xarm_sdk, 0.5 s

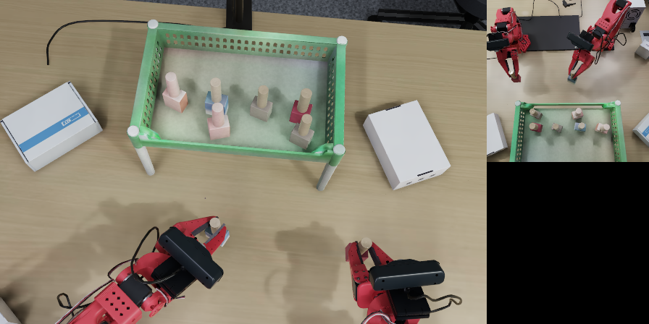R 167 -164 103, 82 10 -57, 18 -98 8, 15. L 177 39 117, 67 -53 -52, 66 75 8, 13. Camera 4 7 831, 36 1 -93, 6 -100 2
right.set_servo_cartesian([166.7, -163.8, 103.2, 172.3, -55.1, 16.6])
right.set_gripper_position(111)
left.set_servo_cartesian([176.9, 39.1, 116.8, 171.4, 58.4, 131.3])
left.set_gripper_position(97)

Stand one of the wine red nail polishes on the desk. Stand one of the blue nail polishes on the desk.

right.set_servo_cartesian([167.9, -164.6, 56.1, 173.3, -50.9, 15.8])
right.set_gripper_position(0)
left.set_servo_cartesian([174.7, 39.4, 66.8, 171.5, 57.8, 131.3])
left.set_gripper_position(0)
